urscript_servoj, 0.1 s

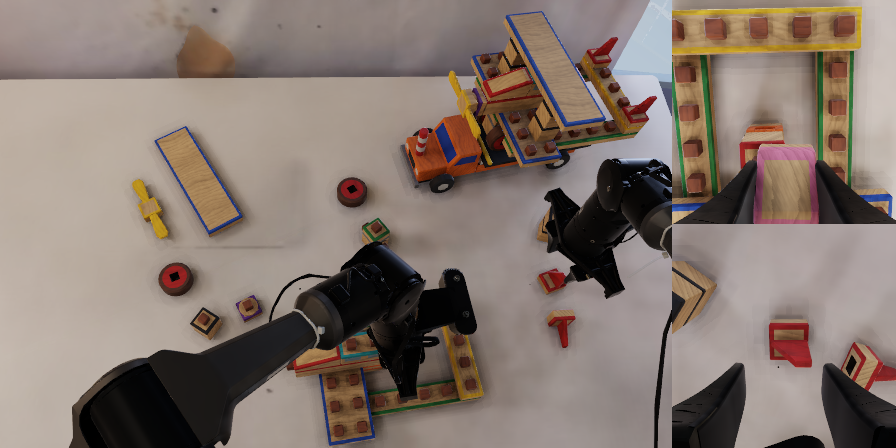R joints 3 110 -76 1 61 70, 364 -293 76, 2 0 -100, -94 -34 -2, 44. L joints -52 109 -84 -9 61 36, 230 -41 102, -1 -18 -98, -99 -10 3, 31. Camera 10 47 845, 48 0 -88, -1 -100 0
servoj([0.0572, 1.9113, -1.3335, 0.0237, 1.0701, 1.2200]) # right
rq_move(143) # right
servoj([-0.9038, 1.8976, -1.4644, -0.1510, 1.0621, 0.6308]) # left
rq_move(177) # left

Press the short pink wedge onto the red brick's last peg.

servoj([0.0556, 1.9079, -1.3286, 0.0246, 1.0754, 1.2218]) # right
rq_move(139) # right
servoj([-0.8925, 1.8940, -1.4656, -0.1445, 1.0506, 0.6324]) # left
rq_move(254) # left
